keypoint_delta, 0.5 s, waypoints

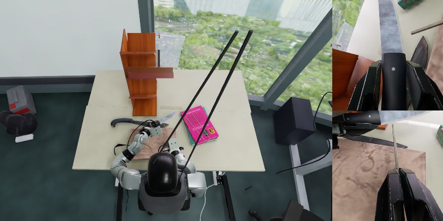R 39 1076 435, -26 39 88, 96 -1 28, 2. L -35 1080 547, 53 39 75, 32 73 -60, 27. Camera 1170, 2 86 51, 100 -2 0

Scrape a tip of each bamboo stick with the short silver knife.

R500500499506502502497502499 L496473474515480494536519463
